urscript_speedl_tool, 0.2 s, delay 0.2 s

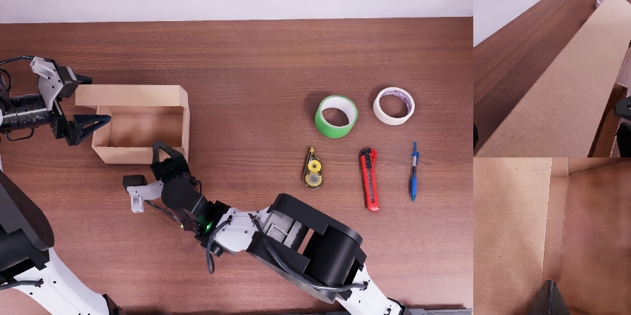R -160 789 328, -47 16 87, -6 -99 15, 0. L -271 702 388, 79 44 43, 49 -4 -87, 93. Camera 897, 0 93 36, 100 0 0

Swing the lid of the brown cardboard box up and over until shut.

speedl(in_tool([0.000, 0.000, 0.000, 0.00, 0.00, 0.00]), a=5) # right
rq_move(255) # right
speedl(in_tool([-0.036, 0.039, -0.002, -0.02, -0.10, 0.03]), a=5) # left
rq_move(1) # left
